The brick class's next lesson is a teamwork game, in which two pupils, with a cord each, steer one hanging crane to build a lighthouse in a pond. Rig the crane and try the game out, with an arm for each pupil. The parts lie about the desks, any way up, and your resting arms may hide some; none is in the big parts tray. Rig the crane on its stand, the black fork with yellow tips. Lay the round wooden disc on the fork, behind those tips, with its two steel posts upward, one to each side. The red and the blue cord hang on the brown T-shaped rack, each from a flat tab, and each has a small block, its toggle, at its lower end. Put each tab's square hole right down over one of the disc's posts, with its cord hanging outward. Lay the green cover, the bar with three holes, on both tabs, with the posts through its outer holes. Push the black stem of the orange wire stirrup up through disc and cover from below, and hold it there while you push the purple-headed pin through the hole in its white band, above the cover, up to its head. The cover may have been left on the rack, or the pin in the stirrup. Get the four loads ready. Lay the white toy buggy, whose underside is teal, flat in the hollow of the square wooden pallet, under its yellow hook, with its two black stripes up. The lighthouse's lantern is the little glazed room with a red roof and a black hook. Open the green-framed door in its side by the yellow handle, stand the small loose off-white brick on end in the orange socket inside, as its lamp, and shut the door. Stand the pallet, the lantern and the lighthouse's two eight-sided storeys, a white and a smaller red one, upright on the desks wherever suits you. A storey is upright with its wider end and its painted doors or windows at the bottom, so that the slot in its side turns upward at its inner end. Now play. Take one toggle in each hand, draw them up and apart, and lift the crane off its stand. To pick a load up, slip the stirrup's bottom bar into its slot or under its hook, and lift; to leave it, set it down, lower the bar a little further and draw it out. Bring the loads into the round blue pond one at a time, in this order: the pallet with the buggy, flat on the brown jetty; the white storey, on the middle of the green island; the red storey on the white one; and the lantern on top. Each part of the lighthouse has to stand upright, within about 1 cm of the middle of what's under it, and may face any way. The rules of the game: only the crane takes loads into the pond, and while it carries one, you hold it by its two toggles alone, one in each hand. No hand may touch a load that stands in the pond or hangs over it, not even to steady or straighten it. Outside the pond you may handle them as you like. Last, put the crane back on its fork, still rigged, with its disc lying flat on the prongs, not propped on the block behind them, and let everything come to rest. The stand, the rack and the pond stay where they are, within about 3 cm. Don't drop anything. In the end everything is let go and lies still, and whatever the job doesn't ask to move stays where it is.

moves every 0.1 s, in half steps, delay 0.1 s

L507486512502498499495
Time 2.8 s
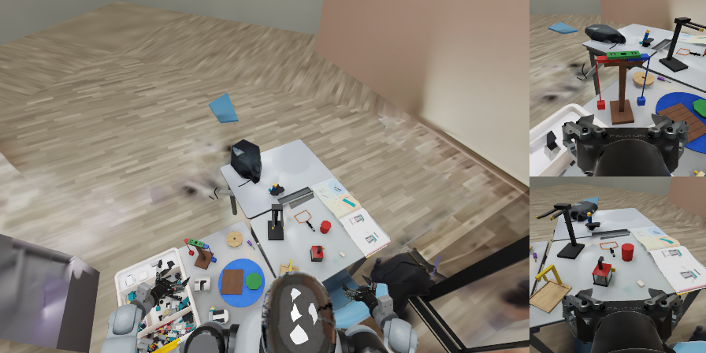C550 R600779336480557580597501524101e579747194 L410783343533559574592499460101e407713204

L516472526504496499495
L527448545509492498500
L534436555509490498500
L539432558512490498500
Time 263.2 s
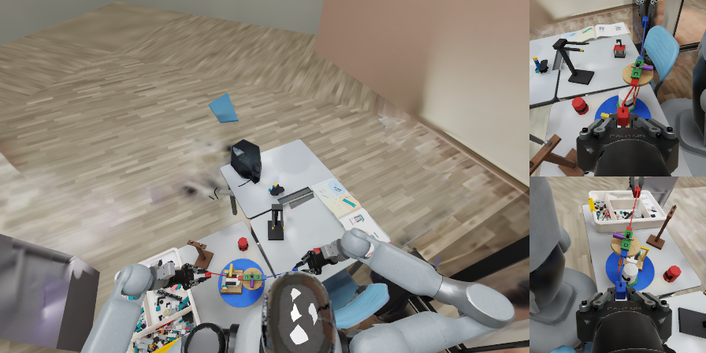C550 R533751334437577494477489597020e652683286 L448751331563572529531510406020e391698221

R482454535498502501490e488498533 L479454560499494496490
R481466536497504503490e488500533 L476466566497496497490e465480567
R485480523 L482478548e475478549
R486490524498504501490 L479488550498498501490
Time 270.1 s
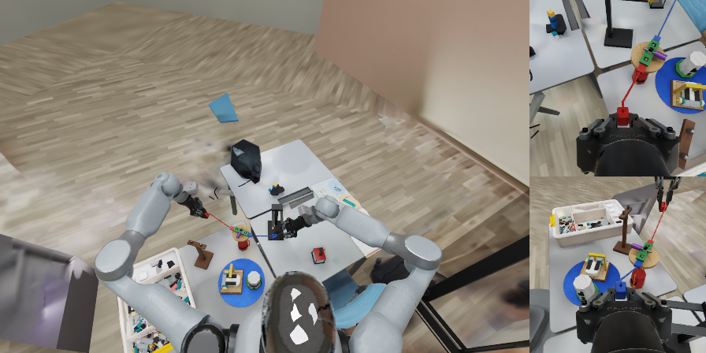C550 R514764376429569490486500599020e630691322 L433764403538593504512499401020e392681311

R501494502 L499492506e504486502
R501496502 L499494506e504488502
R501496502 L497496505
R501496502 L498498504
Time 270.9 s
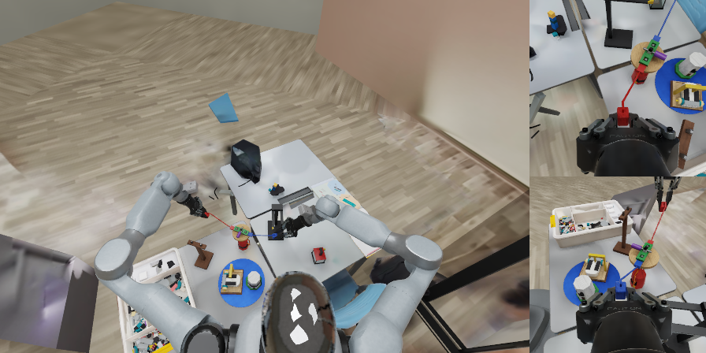C550 R514763376429569490486500599020e630691322 L433763403538593505513500401020e393680312

L498498504
L500498503
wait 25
L498498501500506500490
R500498500499502498490 L498498501498512501490
R502494499 L497496503498514501490
R503488497 L497494500500516500490
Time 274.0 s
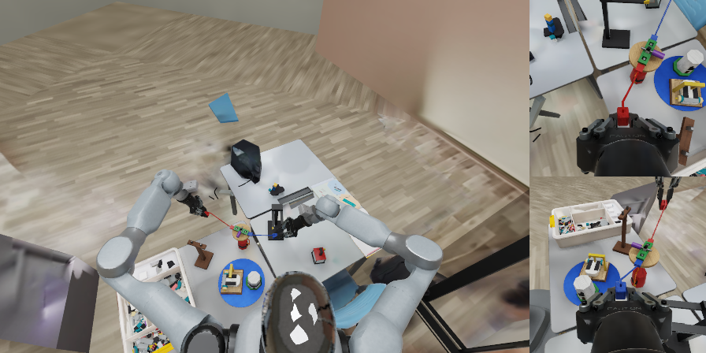C550 R514762376429570491487500599020e631690322 L433761404537593501504500400020e394679314

R505482496502500499490 L495488494500516500490
R505476493 L497480490498514501490e509472505
R507468492500500497490 L500468487501514502490e507464499
R508462491 L499462483501514502490
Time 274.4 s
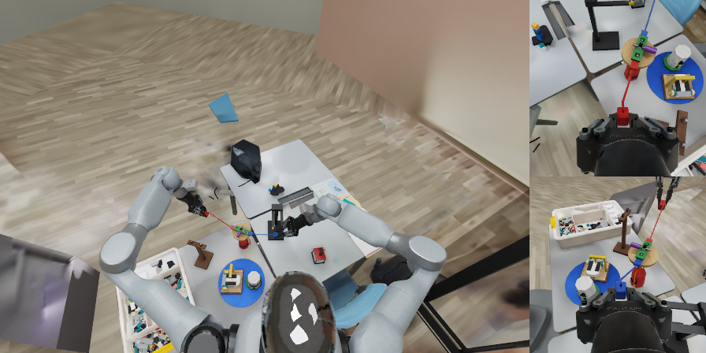C550 R515758375430571491488500599020e632688321 L433757402537593498494500400020e395676314

R510452490502498499490 L503458472498512501490
R511448488500496497490 L503452469498510501490
R513442487500494497490 L505444465498508501490
R513438487502494499490e508486488 L506442459497506500490e493458469
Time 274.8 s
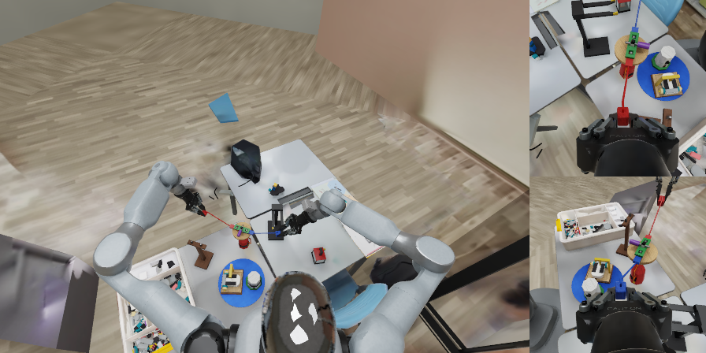C550 R518748372432572489485501599020e634684318 L433747396535593494487499401020e395670311

R516440485502494499490e510488487 L508442452e491452461
R516444485502494496490 L503450446
R517452483502492496490 L508458437497498500490
R519456482503490497490 L510462433496494501490
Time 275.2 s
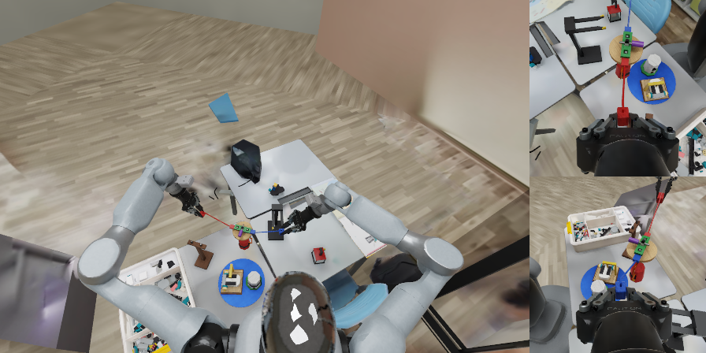C550 R521735368434574485479501598020e635680316 L435734384536593494488498401020e392662300

R520468481502490499490 L512474429496492501490
R518474481502490499490 L513482427496490501490
R513486487500494497490 L510492448497494500490
R513492487500494497490 L512496449497492500490
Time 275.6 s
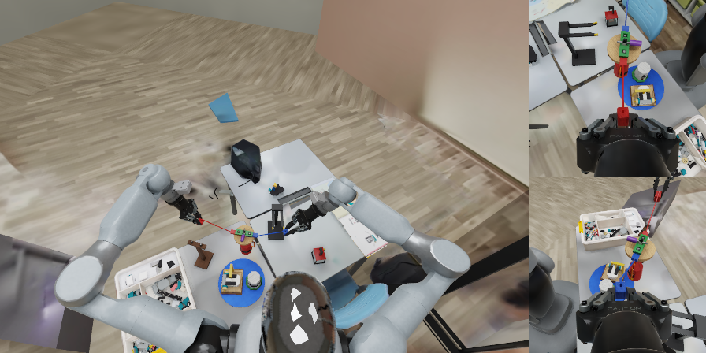C550 R524731364436574482474501596020e636677314 L437730374536593495493497400020e388660289

R517496483503490497490e502480490 L511498434497486500490e481506438
R514498486502492499490e502478490 L513500443497490500490e487500446
R514504486500492497490 L515508442496488501490
R516510482500490497490 L515514433497484500490
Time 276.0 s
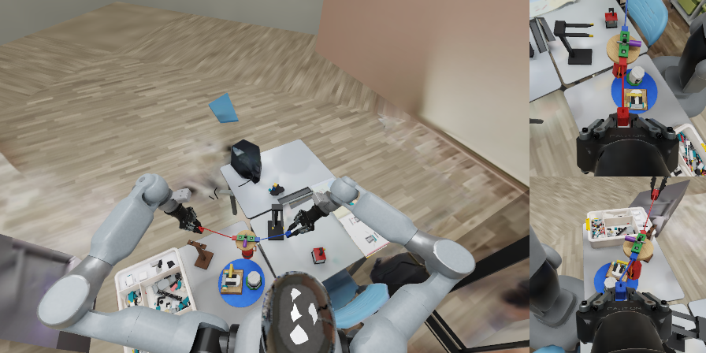C550 R527730361438575479468500595020e636674313 L439730363536593497505495400020e385663279

R513508484500492497490 L516512441497488497490
R513514484502492499490 L521516440496486498490e487532449
R513518481502490499490 L518518434496480501490e490532436
R513518484500494497490e501488494 L516520443497486500490
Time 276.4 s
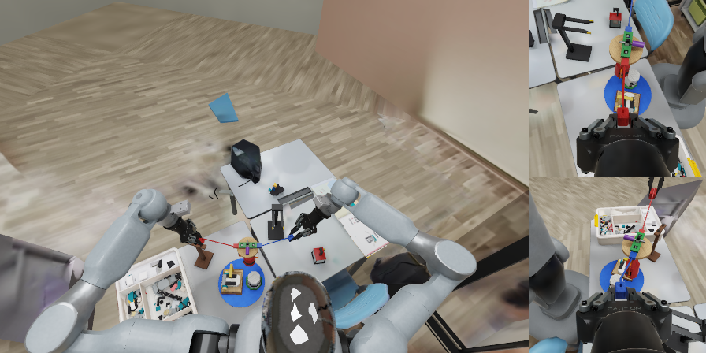C550 R530732357440576475461499592020e637674312 L441732350537593501519494402020e381671267

R511522486500494497490e499486496 L517524445496484498490
R511522486500492497490 L519524441496480498490e513460427
R508516488 L516520453496488498490e521430440
R507516489502496499490 L506518459494488502490
